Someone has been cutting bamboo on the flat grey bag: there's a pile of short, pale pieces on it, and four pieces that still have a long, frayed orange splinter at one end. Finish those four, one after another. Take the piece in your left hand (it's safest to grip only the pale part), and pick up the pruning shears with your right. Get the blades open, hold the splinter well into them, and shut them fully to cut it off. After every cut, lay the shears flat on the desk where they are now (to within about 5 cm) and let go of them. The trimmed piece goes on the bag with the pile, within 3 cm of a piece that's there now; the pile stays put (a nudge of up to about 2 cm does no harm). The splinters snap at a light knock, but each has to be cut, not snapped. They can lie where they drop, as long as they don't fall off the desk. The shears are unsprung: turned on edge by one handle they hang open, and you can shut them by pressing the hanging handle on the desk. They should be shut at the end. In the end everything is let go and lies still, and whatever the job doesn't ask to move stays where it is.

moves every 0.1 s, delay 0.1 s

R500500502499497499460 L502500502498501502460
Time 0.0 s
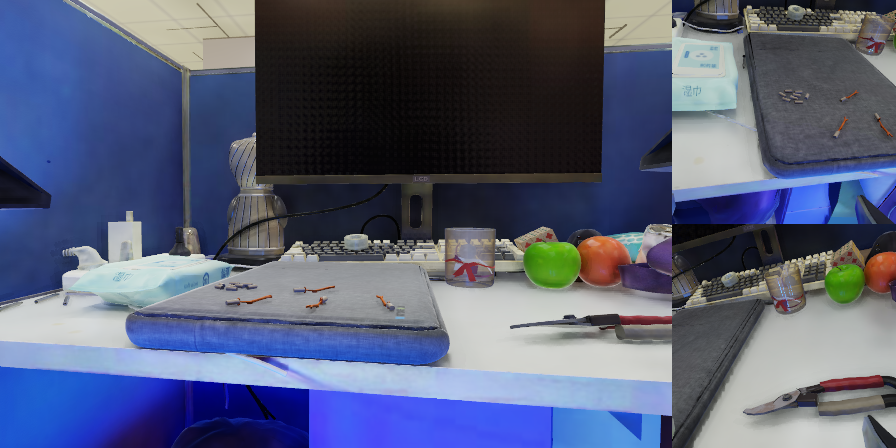C502 R564498323488516598596527507088 L445502319538526588592488464088

R501500504499495497460 L504500503497502503460
R501499508498488493460 L510498508494504507460
R501497512498482491471 L515498512491506510468
R499498515498476489483 L519498516489508512480
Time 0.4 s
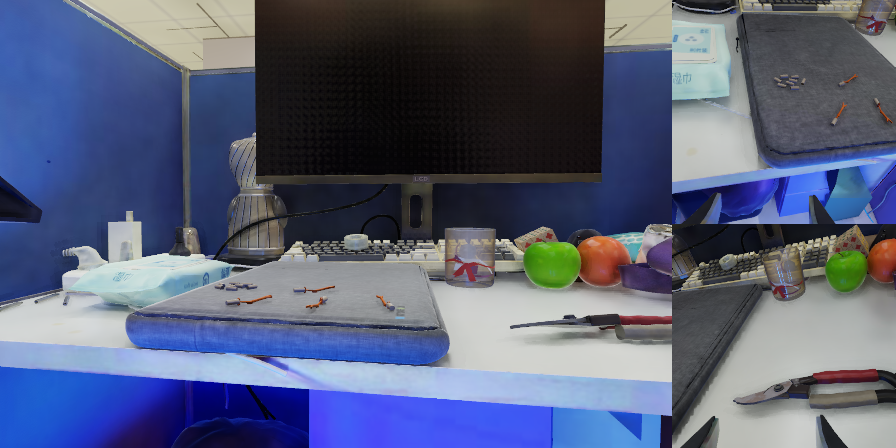C502 R566501325483524596596524512038 L448503321540537584592490461037

R498499517499473487494 L521500518487508514492
R500502518500472486500 L523503518485509515500
R502505518500472485500 L523505517485509516500
R503509517499473485500 L523507516485509516500
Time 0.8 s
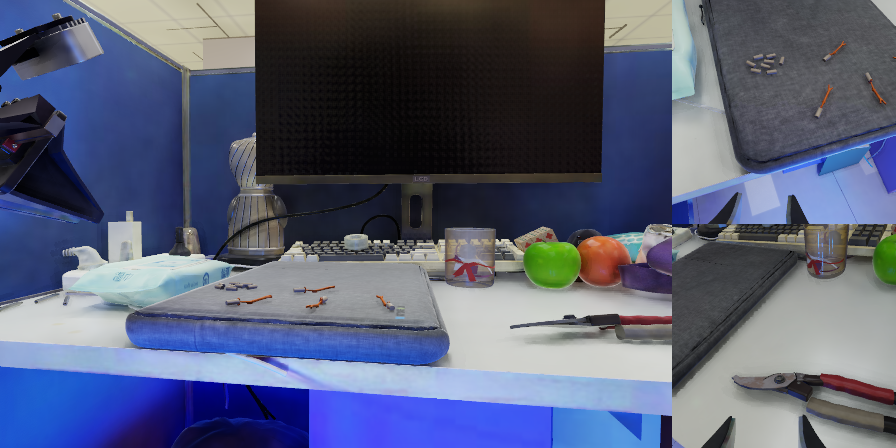C502 R568504332459534584591513539027 L457503328540558571588497452023

R503514516497473485500 L523508516484509516500
R503518514496474486500 L521509515483509516500
R503519512496474487500 L520509514483510516500
R502519510496474487500 L519510512483510516500
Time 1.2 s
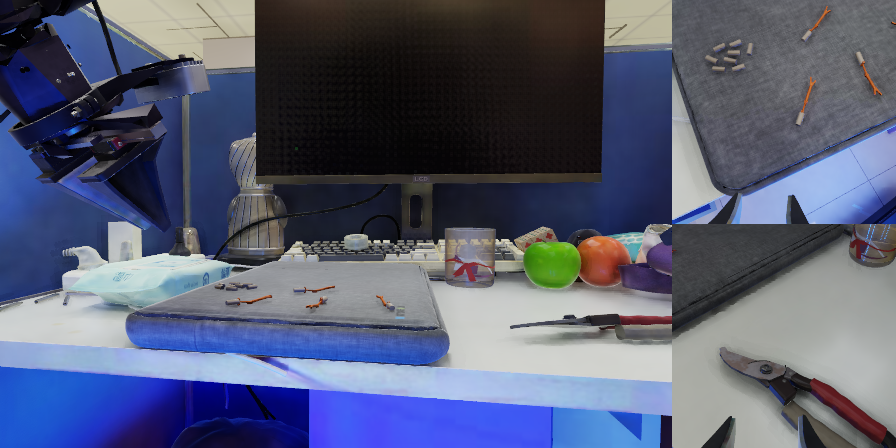C502 R571509340442548566576502565027 L466505335535578552582502442023

R501519509495473488500 L518510511483510516500
R500519507494474488500 L515510508483510516500
R500519505494474487500 L512511506483510517500
R499517503494475487500 L509510503483509516500
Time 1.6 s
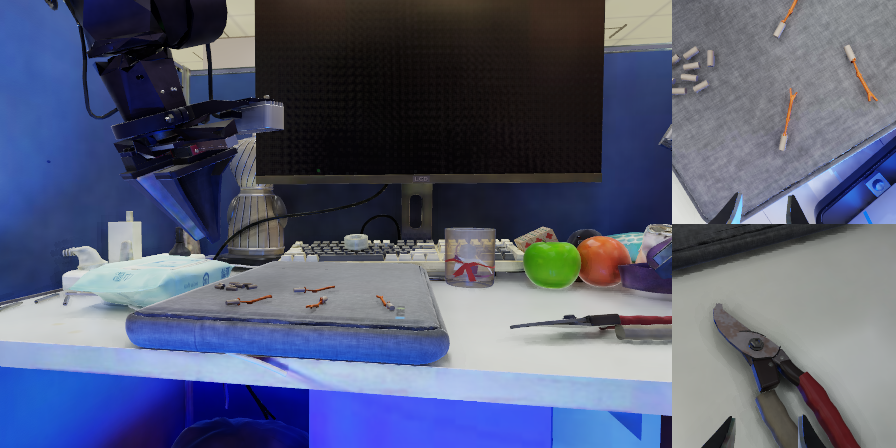C502 R573516346434562543552496586027 L474508341523592530573504432023

R499516501493475488500 L506510501483509516500
R498513498493478489500 L502508499484508514500
R497510496493480491500 L500507496486508513500
R496506494494484493500 L497505495489506510500
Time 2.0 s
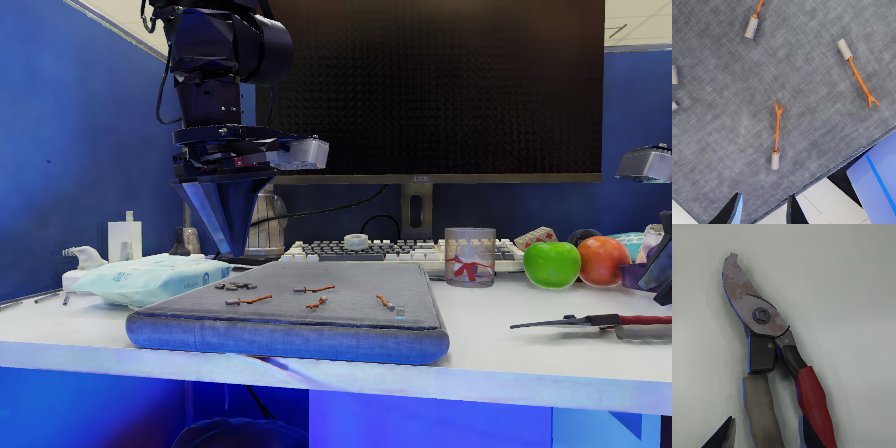C502 R573522349436574519524496597027 L477511344509599510565502424023

R497504494495487494500 L497504494491505508500
R497501494496491496500 L496502495493504506500
R497500494497494498500 L497501495495503505500
R497499494498497500500 L497500496497502503500
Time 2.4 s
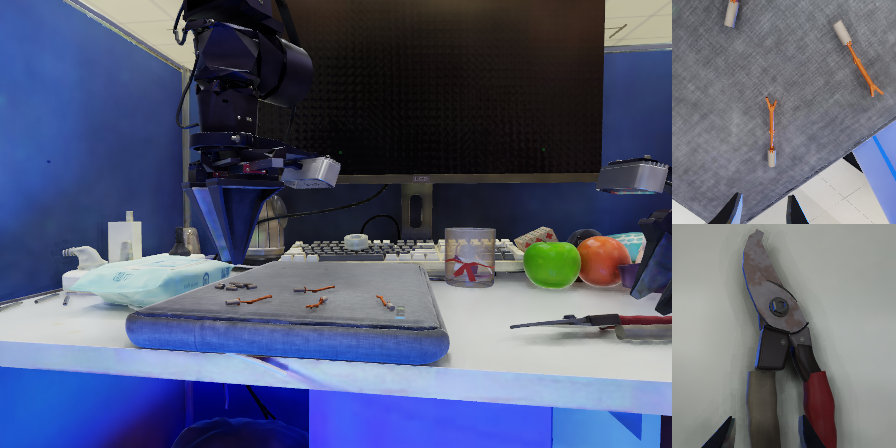C502 R573524349440580507510498600027 L477513344501600501561500421023

R498499495 L498499496
R498498496 L498499497
R498498496 L498499497
R498498497 L498499497
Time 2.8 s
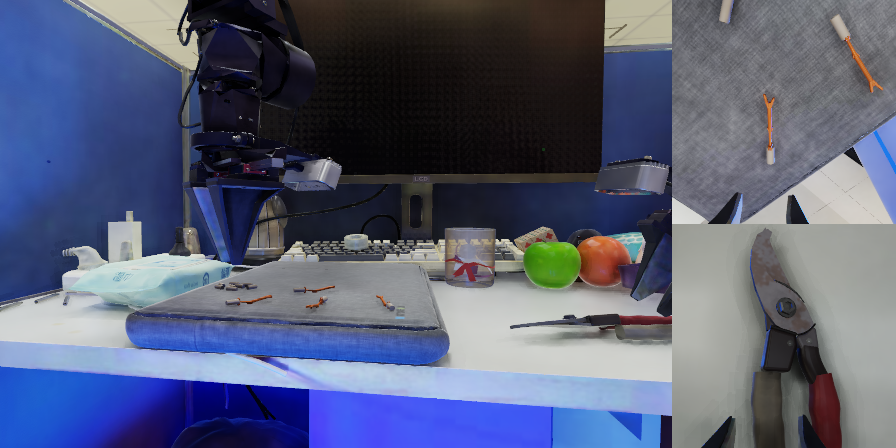C502 R573524348440580505508499600027 L477513344499600499561500420023

R499499499 L498499498
hold
hold
hold
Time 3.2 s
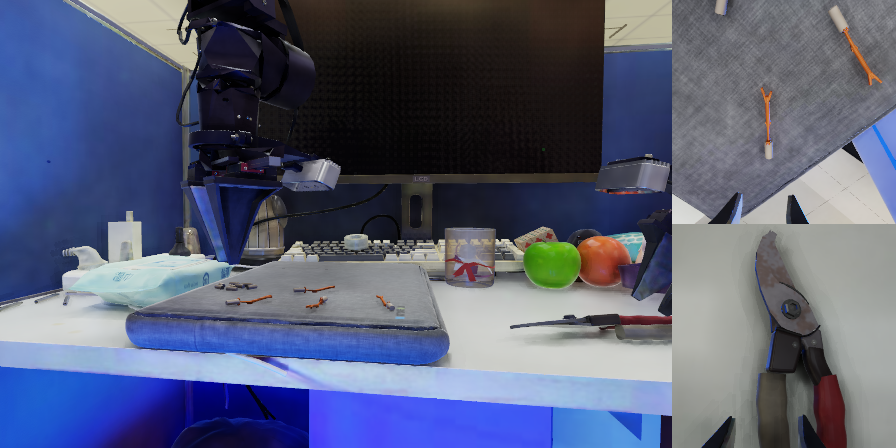C502 R573524348440580505508500600027 L477513343499600498560500420023

hold
R496503500 L500507500
R493507500 L499513501500501500500
R491512500 L499520501
R491514501 L500524502500502500500
R493514502 L500522502
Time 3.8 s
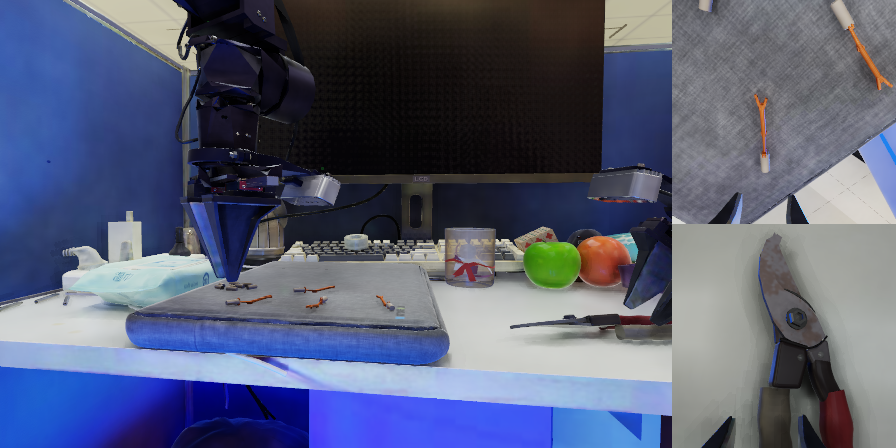C502 R570527347440580504506500600027 L477517343498600498559499419023

R495511502 L500518502
R497508501 L500511502
R498506501 L500508501
R498503501 L500506501
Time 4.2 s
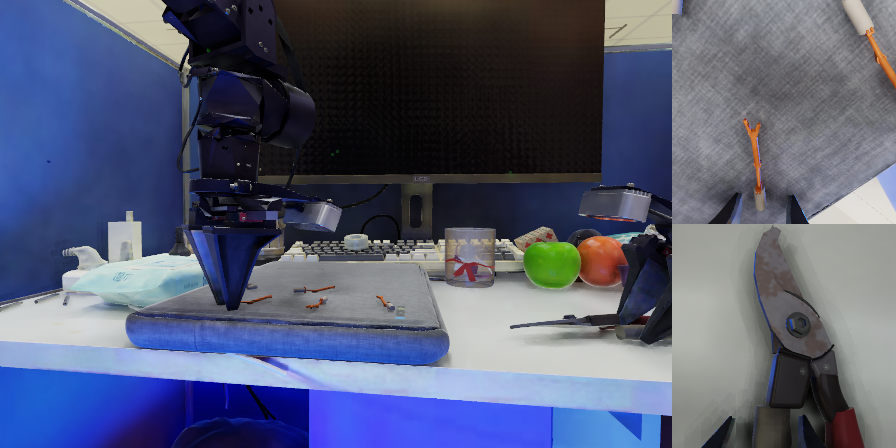C502 R568531348440580504506499600027 L477523343498600498558499418023

R499502501 L500505501
R499501500 L500505501
L500505501
L500505501
L500505501
L500505501
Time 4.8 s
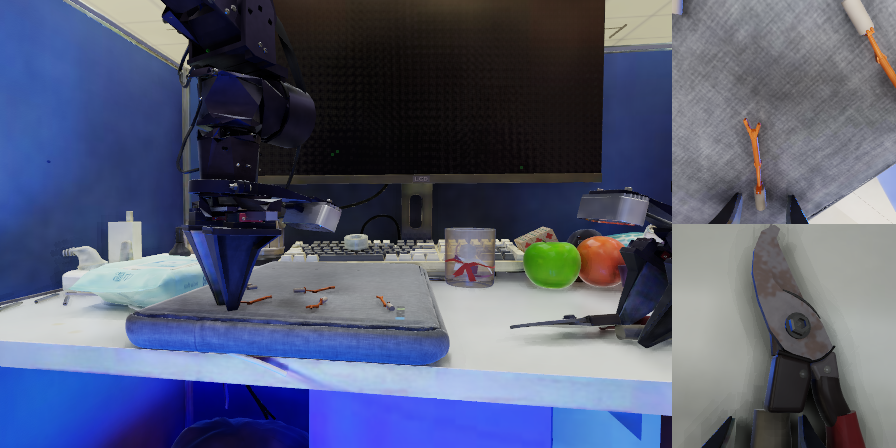C502 R568531348440580504507500600027 L477523343498600498558499418023

L500505501
R500500500499501500474 L500505501500500500477
R500500500500500500474 L500505501500500500477
R500500499499500500482 L500505500500500500490
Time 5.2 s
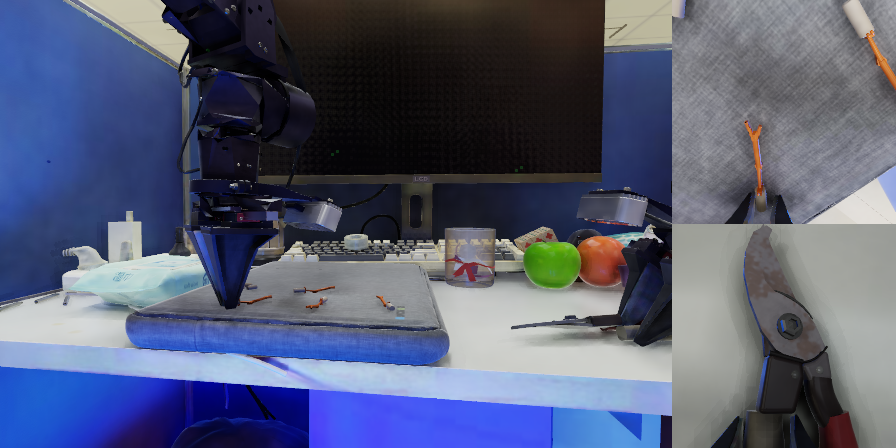C502 R568531348440580505507499600020 L477523343499600498558499418007

R500500499499500500482 L499505501
R500500499499500500482 L499505501
L499505501
R498496499498503500490 L499502501
R495492499497505499490 L500500501
R490485499492510499490 L502496502501500499497
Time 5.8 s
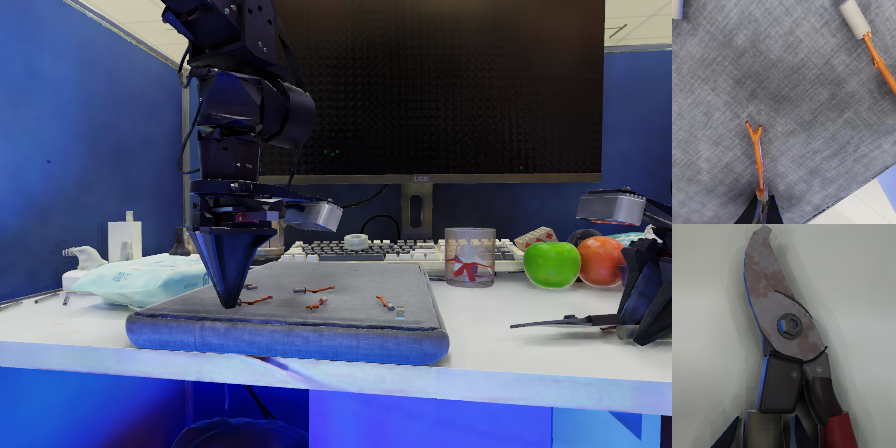C502 R568531347441580504510502599020 L477523343499600498558499418004

R486479501488514499490 L504491503503500498497
R483475504485518500490 L510487507505501495497
R483475504483520501490 L515482511507501493497
R483477502482520502490 L524481514508502492497
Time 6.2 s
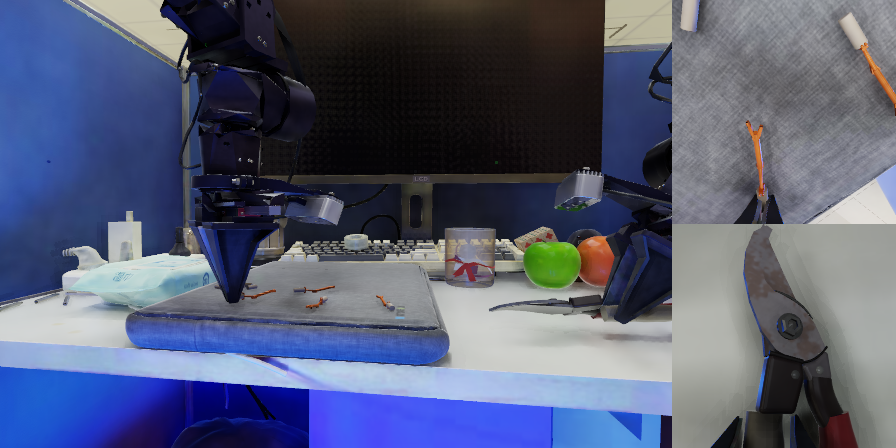C502 R562525347443582499529521593020 L479520345502600503557501418004

R483478502481520503490 L530482515508502491497
R483480503481520505490 L533486516508502491497
R482481503481521506490 L533491517507501492497
R481482502482521508490 L533494518506501492497
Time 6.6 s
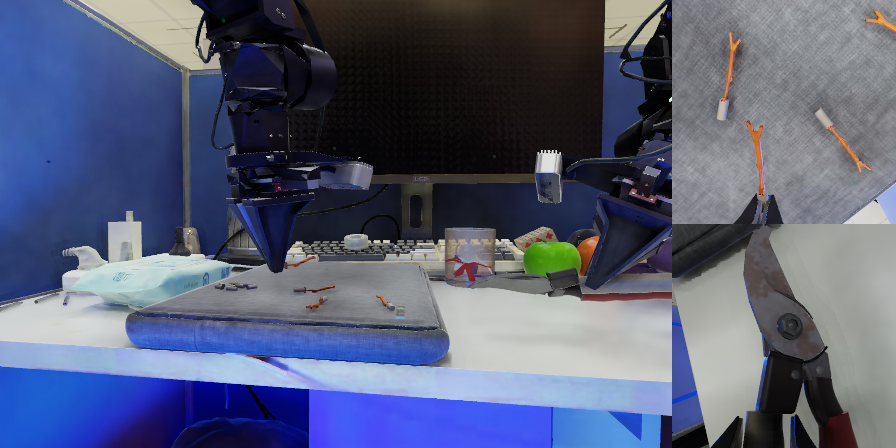C502 R558520347441581494547540578020 L488515350510599512555504417004

R479482503483521509490 L534494518506501492497
R479483504483522510490 L534494517506501492497
R480483505484522511490 L535495517506501492497
R480483506485522512490 L533496517506501492497
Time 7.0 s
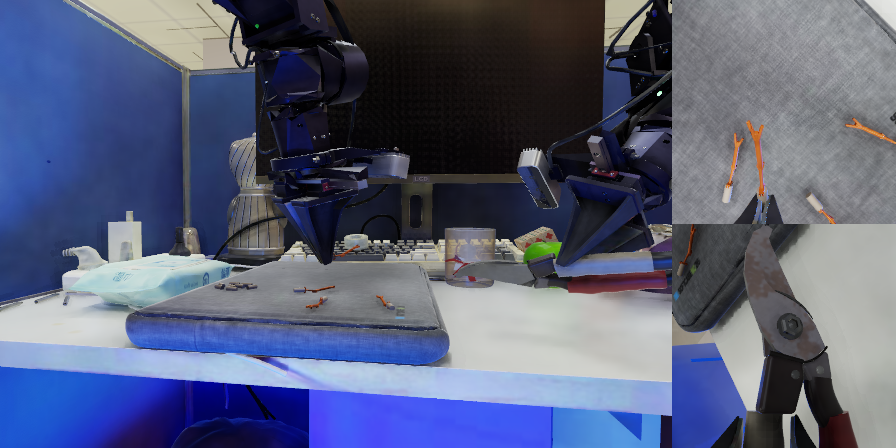C502 R551515347433574492562561549020 L501514358519596520554507416004

R480484506486523513490 L531496516506501493497
R480484506488523514490 L528496514505501493497
R480483508490524514490 L526497513505500493497
R479483509493524514490 L523498512505500493497
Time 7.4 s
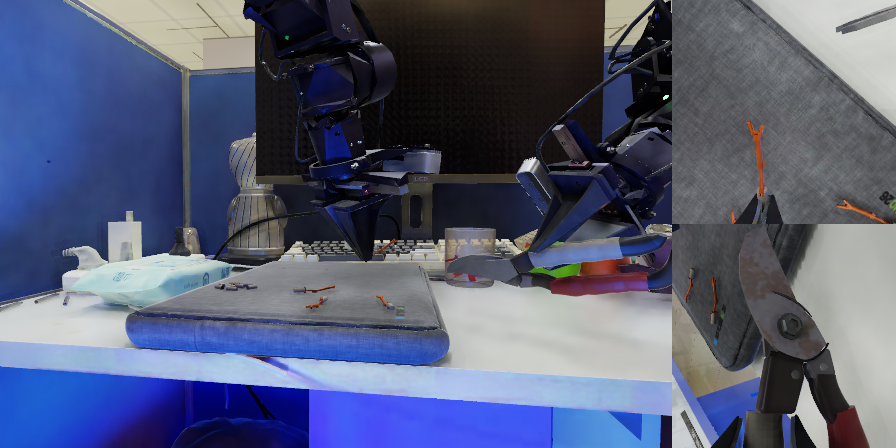C502 R546514346424565499564575516020 L511515363526593526553509416004

R478484510494525513490 L521497511505501493497
R479486511499523511490 L518496510505501493497
R480487512504521509490 L516496508505501494497
R487489512509512508490 L514497506504501495497
